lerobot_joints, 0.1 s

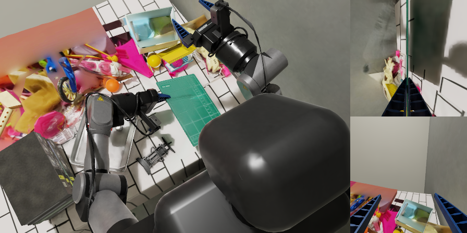R joints -15 -19 -1 -139 168 -58 100, 502 -176 409, 97 21 -9, 21 -98 -1, 101. L joints -46 22 -30 -55 -80 -70 87, 405 -41 109, -11 -86 -50, -1 50 -87, 2. Camera 97 95 1004, 24 -13 -96, -49 -87 0
{"right_j1.pos": -15.5, "right_j2.pos": -19.4, "right_j3.pos": -1.1, "right_j4.pos": -139.4, "right_j5.pos": 167.6, "right_j6.pos": -57.7, "right_j7.pos": 100.3, "right_grip.pos": 100, "left_j1.pos": -45.9, "left_j2.pos": 22.4, "left_j3.pos": -30.0, "left_j4.pos": -55.5, "left_j5.pos": -80.1, "left_j6.pos": -70.5, "left_j7.pos": 87.1, "left_grip.pos": 2}

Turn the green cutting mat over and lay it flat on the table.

{"right_j1.pos": -15.5, "right_j2.pos": -19.4, "right_j3.pos": -1.1, "right_j4.pos": -139.4, "right_j5.pos": 167.6, "right_j6.pos": -57.7, "right_j7.pos": 100.3, "right_grip.pos": 100, "left_j1.pos": -46.0, "left_j2.pos": 22.0, "left_j3.pos": -30.1, "left_j4.pos": -54.3, "left_j5.pos": -80.2, "left_j6.pos": -70.6, "left_j7.pos": 87.9, "left_grip.pos": 0}
